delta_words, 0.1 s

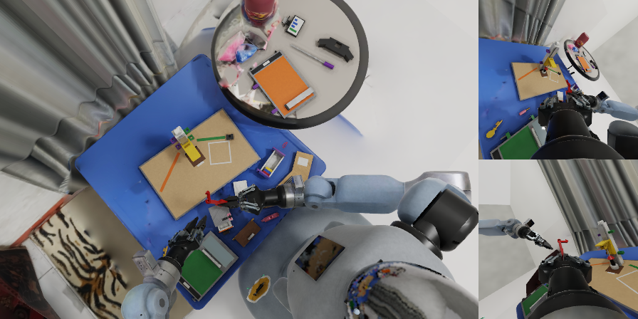R -51 1128 44, -99 -10 -11, -15 40 91, 7. L -107 1091 -2, 35 67 65, 82 -55 13, 29. Camera 1304, 0 99 15, 100 0 0

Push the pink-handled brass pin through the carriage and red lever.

R right 4 away 1 tipnear 9 cw 2 tipright 1 close 7 L left 17 down 30 near 14 tipaway 3 cw 6 tipleft 4 open 1
